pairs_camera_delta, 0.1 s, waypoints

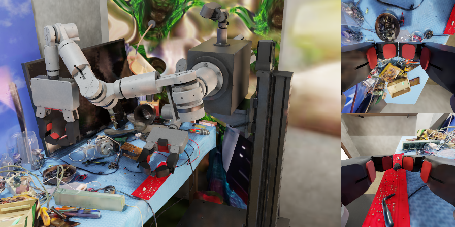R -85 257 1703, -32 58 -75, -94 -11 31, 2. L -435 137 1594, 0 94 34, 93 13 -35, 0. Camera 866, 0 -94 -34

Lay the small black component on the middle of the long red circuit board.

R: position x=+0 y=+0 z=+0 rotation rx=-0.1 ry=+0.3 rz=+0.2 grip=-2 | L: position x=+0 y=+0 z=+0 rotation rx=-0.2 ry=-0.5 rz=-0.6
